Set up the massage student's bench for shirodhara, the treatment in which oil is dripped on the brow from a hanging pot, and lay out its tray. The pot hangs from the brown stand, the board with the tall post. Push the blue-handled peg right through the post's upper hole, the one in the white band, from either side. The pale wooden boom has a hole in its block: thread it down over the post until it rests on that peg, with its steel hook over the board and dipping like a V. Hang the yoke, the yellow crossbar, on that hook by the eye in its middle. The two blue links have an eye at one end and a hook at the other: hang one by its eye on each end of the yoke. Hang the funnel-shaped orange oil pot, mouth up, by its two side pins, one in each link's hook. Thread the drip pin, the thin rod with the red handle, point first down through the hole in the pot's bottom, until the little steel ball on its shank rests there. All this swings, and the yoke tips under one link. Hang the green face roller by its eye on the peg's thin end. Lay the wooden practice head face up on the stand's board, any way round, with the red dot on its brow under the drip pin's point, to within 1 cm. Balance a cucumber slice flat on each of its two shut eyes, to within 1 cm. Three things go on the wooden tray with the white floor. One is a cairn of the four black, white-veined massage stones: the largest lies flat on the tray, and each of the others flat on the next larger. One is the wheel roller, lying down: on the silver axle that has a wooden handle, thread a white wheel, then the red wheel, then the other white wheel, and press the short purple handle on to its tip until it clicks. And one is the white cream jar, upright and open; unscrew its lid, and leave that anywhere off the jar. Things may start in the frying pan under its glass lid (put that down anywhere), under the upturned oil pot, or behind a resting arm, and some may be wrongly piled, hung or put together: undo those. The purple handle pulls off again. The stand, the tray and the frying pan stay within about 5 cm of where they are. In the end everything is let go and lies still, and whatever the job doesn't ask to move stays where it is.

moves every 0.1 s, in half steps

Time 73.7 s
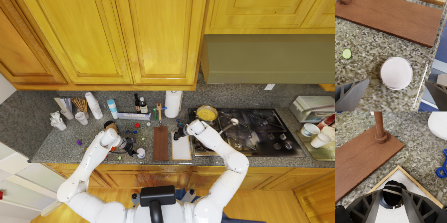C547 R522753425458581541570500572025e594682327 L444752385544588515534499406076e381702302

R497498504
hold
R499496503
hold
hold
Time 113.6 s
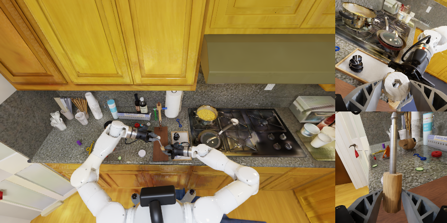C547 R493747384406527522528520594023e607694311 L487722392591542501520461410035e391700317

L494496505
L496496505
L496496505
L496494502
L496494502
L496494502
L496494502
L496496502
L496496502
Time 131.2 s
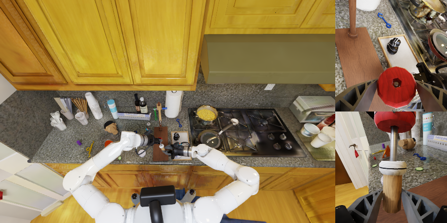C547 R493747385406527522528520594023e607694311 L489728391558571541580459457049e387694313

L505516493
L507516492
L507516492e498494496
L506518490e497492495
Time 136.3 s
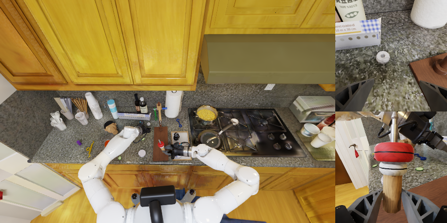C547 R493747384406527522528520594023e607694311 L457758443528569567594495466062e398702323

L479542565505494506500
L482538552503496505500
L483526538503496505500
L490520525
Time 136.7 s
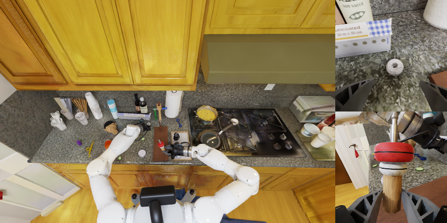C547 R493747384406527522528520594023e607694311 L454764453524568570595499468062e405704329

L495510512
L497504504
hold
hold
hold
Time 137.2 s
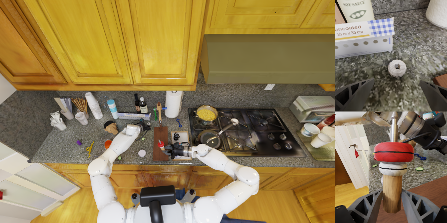C547 R493747384406527522528520594023e607694311 L454765454524568570595499469062e407704330

L506514515501500502488
L511526530501500502488
L509524522500500500493
L500520518
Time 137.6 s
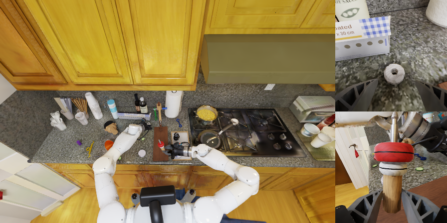C547 R493747384406527522528520594023e607694311 L456768458524567570595500468051e412705332

L499518521
L507520519
L499512512
L498512510
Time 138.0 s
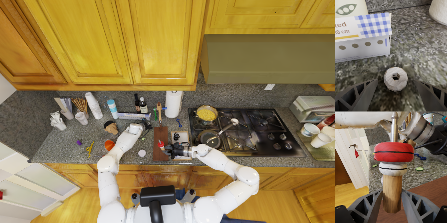C547 R493747384406527522528520594023e607694311 L457771461524567570595500468051e417706334

L501510511
L503512510
L498512510
L501512511
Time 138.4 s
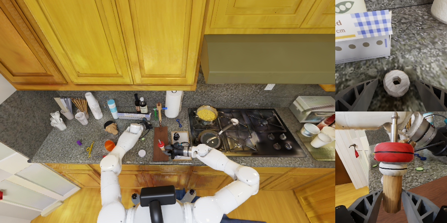C547 R493747384406527522528520594023e607694311 L457773463524567570595500468051e420706336

L503512510
L501508506
L496504502498500501460
L497504499498500501460
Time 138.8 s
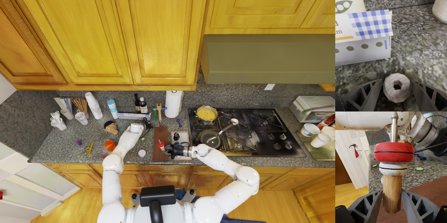C547 R493747384406527522528520594023e607694311 L457773465524567570595500468038e423707337

L499504498498500501462
L501504497500500500465
L501504497500500500465
L498504496500500500465
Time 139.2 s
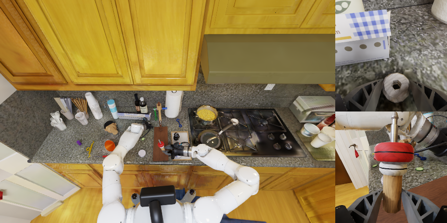C547 R493747384406527522528520594023e607694311 L458773465524567570595500468035e423707337

L496504497
L496504497
L495504498
L496504497
L496504497
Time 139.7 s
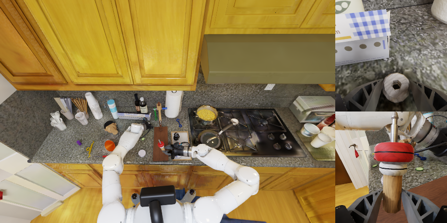C547 R493747384406527522528520594023e607694311 L458773464524567570595500468035e423707336

L495504498
L496504500
L497504499
L496504497
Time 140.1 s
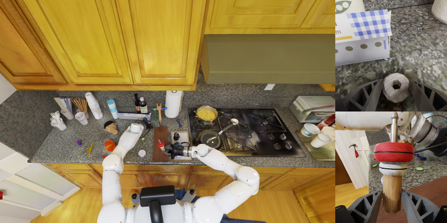C547 R493747384406527522528520594023e607694311 L458773465524567570595500468035e423707336

L498504496
L497504499
L497504499
L496504497
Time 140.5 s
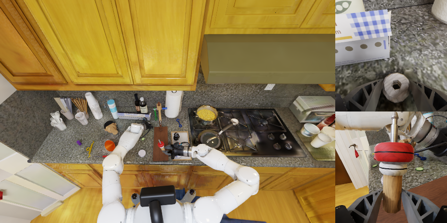C547 R493747384406527522528520594023e607694311 L458773465524567570595500468035e423707336

L498504496
L498482496
L496458497
L501430488498504496490
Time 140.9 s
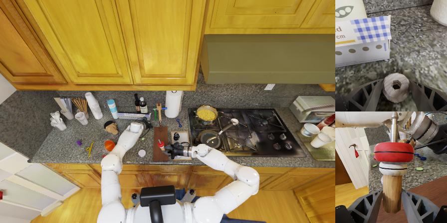C547 R493747384406527522528520594023e607694311 L458771464523568570595500468035e421705336

L506418477499510494490
L515416443500522487490
L526418410498532483490
L526420394497538481490
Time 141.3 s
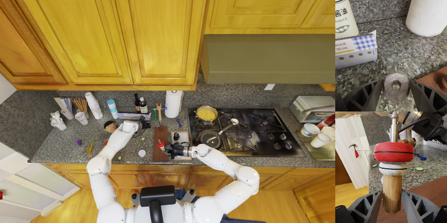C547 R493747384406527522528520594023e607694311 L461754450541566562587490452035e405698329

L535416390497540481490
L529418391497538481490
L527420391497538481490e448486451
L525424391495538482490e457488457
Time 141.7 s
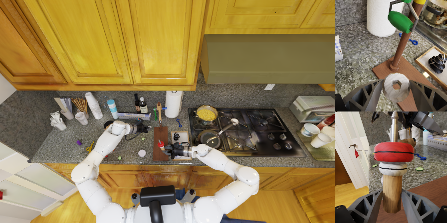C547 R493747384406527522528520594023e607694311 L467739427566561544568477430035e392694319

L526418392496536479490
L529422395497536481490
L533430398497538481490
L546450411497536481490
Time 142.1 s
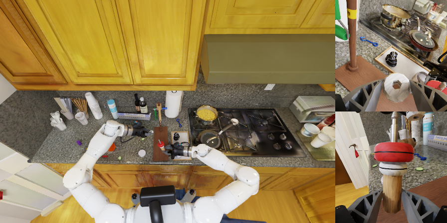C547 R493747384406527522528520594023e607694311 L475724405583551522543467416035e388691313

L551468424496532484490
L550486440498526488490
L550494454499522489490
L537500467496516493490
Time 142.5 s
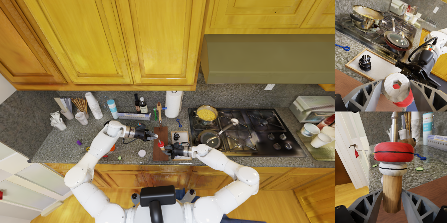C547 R493747384406527522528520594023e607694311 L484721394590544506524462411035e389692315

L527500479497512495490
L510500493
hold
hold
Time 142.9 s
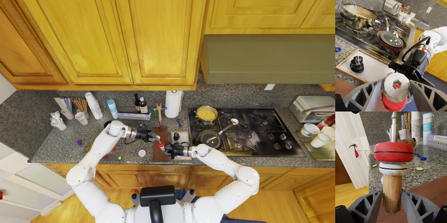C547 R493747384406527522528520594023e607694311 L487721392591542502520461410035e390692316

hold
L501506502
L501512502497500499490
L503512501
L504512500
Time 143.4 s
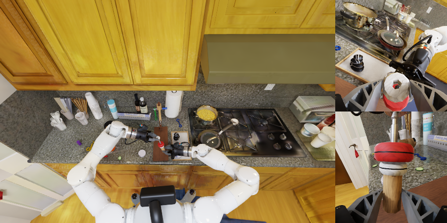C547 R493747384406527522528520594023e607694311 L487723392591542502520460410035e390693316

L505512497
L505512497
L504510495
L504512495
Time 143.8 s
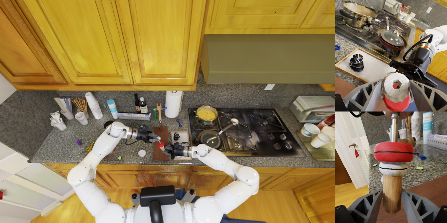C547 R493748384406527522528521594023e607694311 L488724392591541502520461410035e390694316

L505514493
R498496501 L500500500
R498496501 L500500500
hold
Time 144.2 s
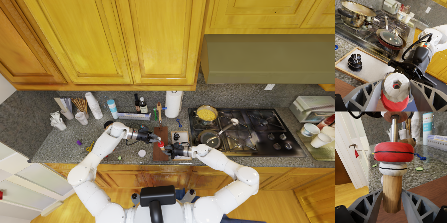C547 R493747385406527522528520594023e607694311 L488724391591541501519460410035e390694317

hold
hold
L500504500
L500506500
